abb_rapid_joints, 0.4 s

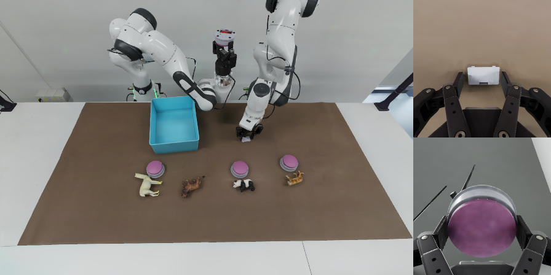R joints 12 37 49 -123 137 37 30, 262 75 483, 2 -4 100, -86 -52 0, 79. L joints -39 2 11 -143 0 146 -32, 430 225 15, 0 0 -100, 15 -99 0, 62. Camera 1052 -27 891, -58 3 -81, 2 100 2
T_ROB_R: MoveAbsJ [11.6,37.1,49.3,-122.6,137.1,37.5,30.3], vmax, fine, tool0;
T_ROB_R: g_MoveTo 79.0;
T_ROB_L: MoveAbsJ [-38.6,1.8,11.0,-143.3,-0.3,145.7,-32.3], vmax, fine, tool0;
T_ROB_L: g_MoveTo 62.4;

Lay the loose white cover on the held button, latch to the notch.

T_ROB_R: g_MoveTo 39.5;
T_ROB_L: MoveAbsJ [-38.9,2.2,10.9,-143.5,-0.3,146.2,-32.4], vmax, fine, tool0;
T_ROB_L: g_MoveTo 62.0;
